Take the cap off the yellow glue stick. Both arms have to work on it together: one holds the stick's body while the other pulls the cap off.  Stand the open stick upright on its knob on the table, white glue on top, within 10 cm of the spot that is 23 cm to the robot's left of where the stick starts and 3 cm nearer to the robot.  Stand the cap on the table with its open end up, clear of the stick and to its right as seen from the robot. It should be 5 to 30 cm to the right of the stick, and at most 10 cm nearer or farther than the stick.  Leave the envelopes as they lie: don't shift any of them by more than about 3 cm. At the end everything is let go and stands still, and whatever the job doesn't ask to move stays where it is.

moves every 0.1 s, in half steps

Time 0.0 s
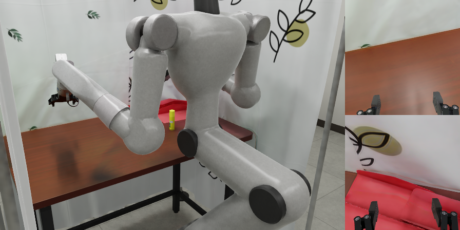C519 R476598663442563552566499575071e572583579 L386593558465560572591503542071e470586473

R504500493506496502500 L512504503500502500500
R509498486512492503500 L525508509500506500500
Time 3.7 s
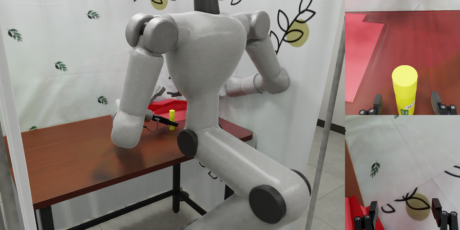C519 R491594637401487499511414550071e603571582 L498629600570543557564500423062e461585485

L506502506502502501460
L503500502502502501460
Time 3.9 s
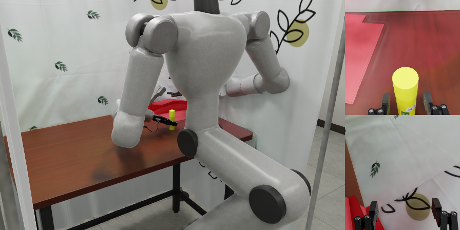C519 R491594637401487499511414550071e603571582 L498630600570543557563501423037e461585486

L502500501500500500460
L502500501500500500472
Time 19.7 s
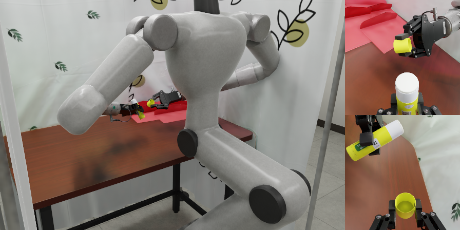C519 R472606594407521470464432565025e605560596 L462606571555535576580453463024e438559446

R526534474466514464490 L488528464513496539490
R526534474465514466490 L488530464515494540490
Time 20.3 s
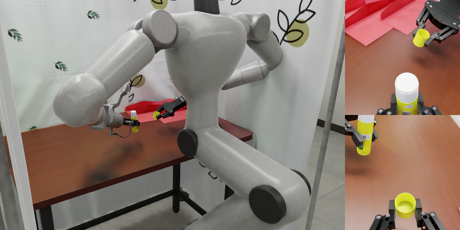C519 R479619587414544473460478589025e609558595 L458618562534542584593496464024e441552437

R517558477469512471490 L497544482505498515490
R512556481476510478490 L499538487
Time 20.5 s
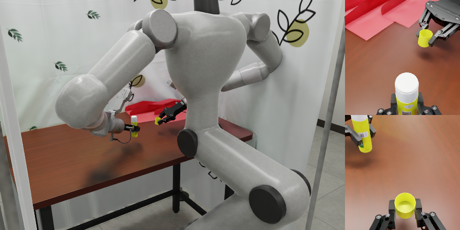C519 R481625585418549471463492592025e608559594 L458622560532542585593500464024e442553436

R506548487486506489490 L497534493e519522503
R505540489493502496490 L498532496e518524505
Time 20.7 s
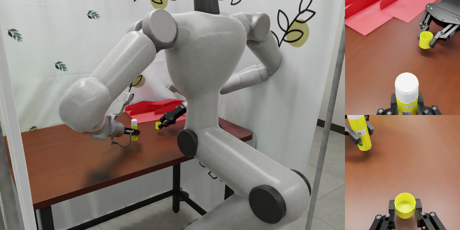C519 R481629584419550471464496593025e607561593 L458625560532542585593501464024e444555437

R503532492 L496526500
R502530494 L496522500
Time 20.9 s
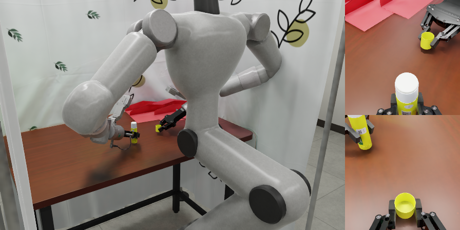C519 R481632584419551471465497593025e607562592 L458628559532542585593500464024e445557437

R500520496 L497512501
R501512498 L499508502
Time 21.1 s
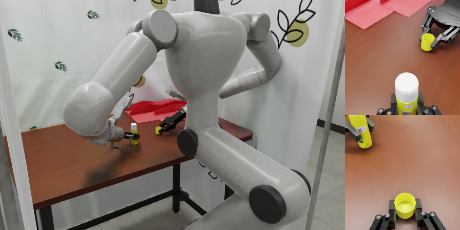C519 R481634584419551471465497593025e606563592 L458629559532542585593500465024e446557437

R501506498
hold
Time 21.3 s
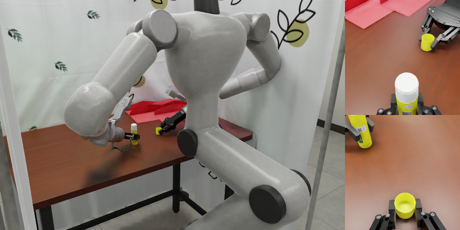C519 R481635584419551471465497593025e606563592 L458630559532542585593500465024e446558438

hold
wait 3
R500500500500500500516 L500500500502500501516
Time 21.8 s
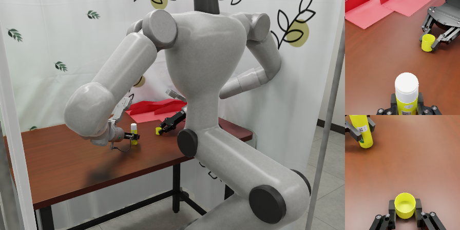C519 R481635584419551471464497593025e606563592 L458630559532542585593501464025e446558438

R500500500500500500516 L500500500500500500516
R500500500500500500514 L498500499500500500514
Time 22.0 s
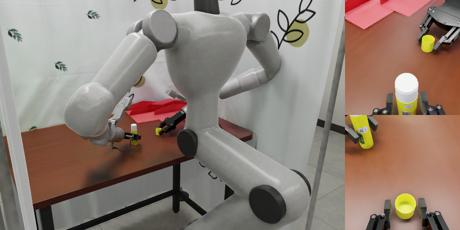C519 R481635584419551471464497593038e606563592 L458630559532542585593501464037e446558438

hold
hold
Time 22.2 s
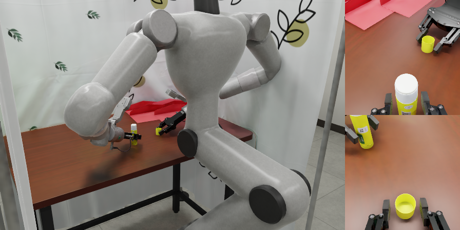C519 R481635584419551471464497593040e606563592 L458629560532542585593501464039e446558438

hold
hold
R508494503500500500531 L496496491500500500531
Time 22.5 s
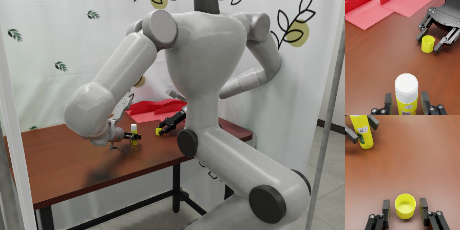C519 R482634583419551470464497593045e606563592 L458629559532542585593501464044e446557437

R516490505500500500531 L494492484500500500531
R534474514501500498520 L490478467500500500521
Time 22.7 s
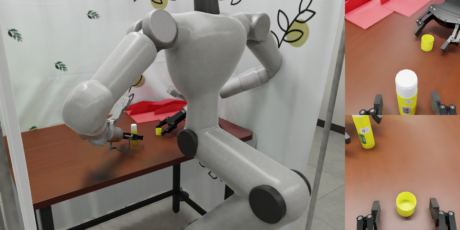C519 R483633584419550470464497593068e608561592 L457628557532542585593501464067e445555436

R545460519499500497505 L484464454500500500505
R548452521 L483456452
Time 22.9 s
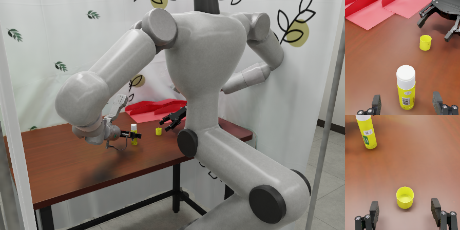C519 R488628586419550470464498593070e612556593 L455624552532542585593501464069e442548433

R548450518 L486452455
R535462513 L492464469
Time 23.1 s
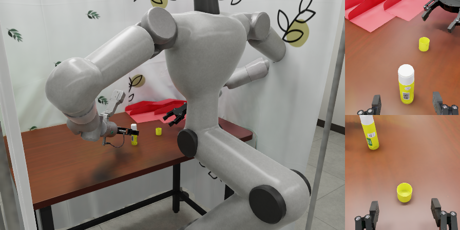C519 R492623587419551470464498593070e615551595 L453619548532542585593501464069e439541431

R522476509 L497478479
R508488505 L499490490
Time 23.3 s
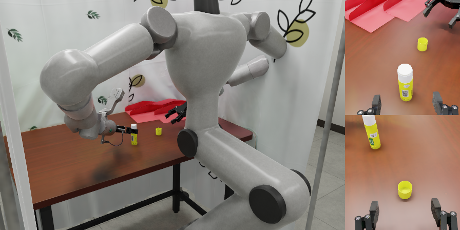C519 R493621588420551470464498593070e616548595 L453617547532542585593501464069e438538431

R504496505
hold
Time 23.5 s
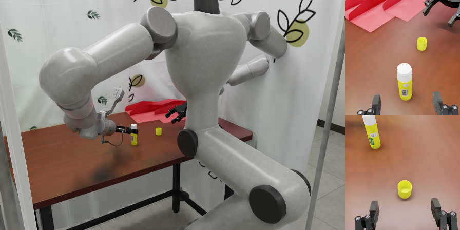C519 R494621588420551470464498593070e617548595 L453617546532542585593501464069e437537431

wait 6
Re505520477
Re510538454
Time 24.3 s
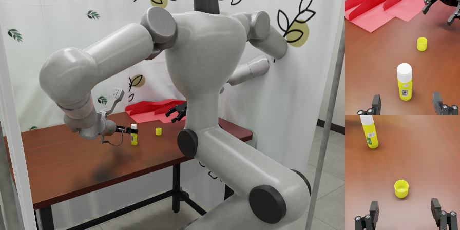C519 R494620589419551470464497593070e617550593 L453617546532542585593501464069e437537431

R500504493e509548442
R500504496e505548437
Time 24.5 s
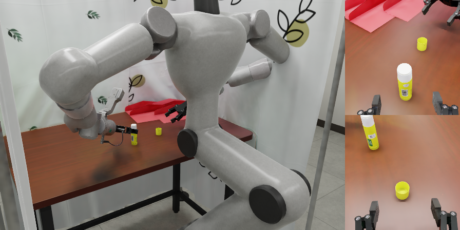C519 R493620588419551470464497593070e618554588 L453617547532542585593501464069e437537431

R505504496e502552430
R507506500e500554422
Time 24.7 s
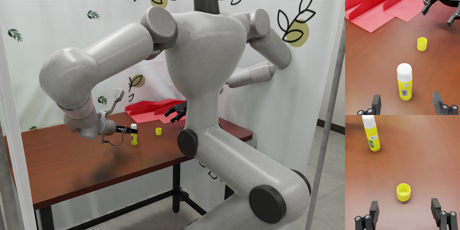C519 R492620588419550469463497593070e617558584 L453617547532542585593501464069e437537431

R508508503e493554417
R508508505e488554414
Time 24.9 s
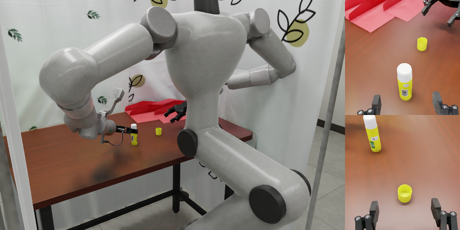C519 R492620587419550469463497593070e617562578 L453617547532542585593501464069e437537431

R510506506e484552414
R510506506e477550412
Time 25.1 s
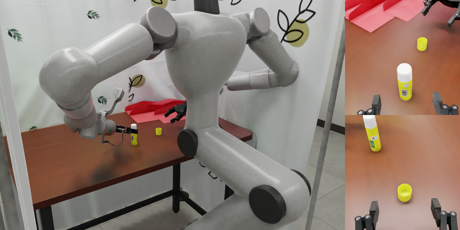C519 R492620587419550469463497593070e615566572 L453617547532542585593501464069e437537431

R508506505e470550412
R508506505e464548415
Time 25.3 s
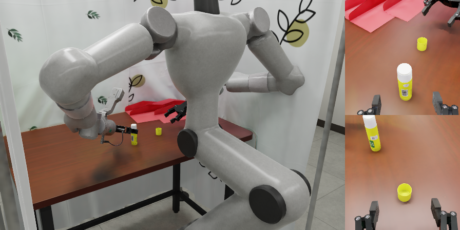C519 R493620587419550470463497593070e613570566 L453617547532542585593501464069e437537431

R508506505e458546417
R507506504e453544418
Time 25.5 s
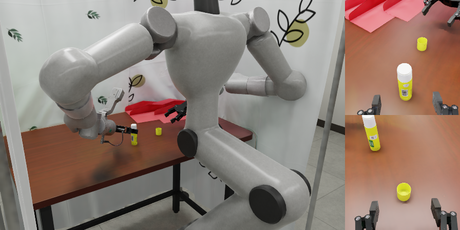C519 R493620588419551470463497593070e610573561 L453617547532542585593501464069e437537431

R508506503
R508506503
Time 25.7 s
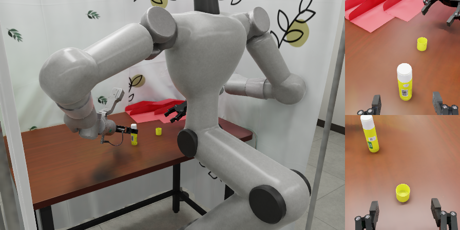C519 R493620588419550470464498593070e608575557 L453617547532542585593501464069e437537431

R509508501
R504504500
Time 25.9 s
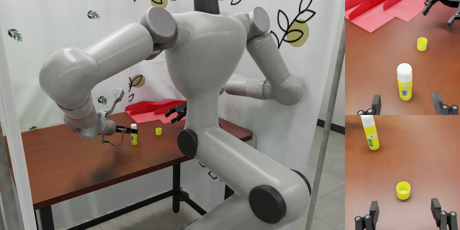C519 R493621588419551470464498593070e607575556 L453617547532542585593501464069e437537431

R504502500
hold
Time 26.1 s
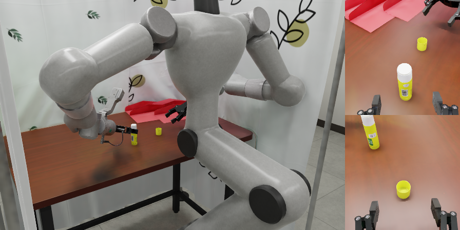C519 R493621588419551470464498593070e607576555 L453617547532542585593501464069e437537431

hold
hold
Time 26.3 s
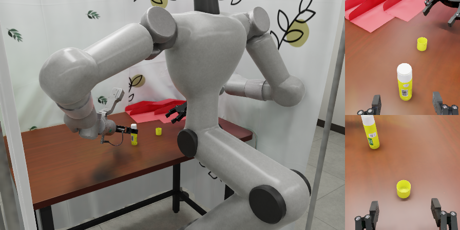C519 R494621588419551470464498593070e606576555 L453617547532542585593501464069e437537431

hold
hold
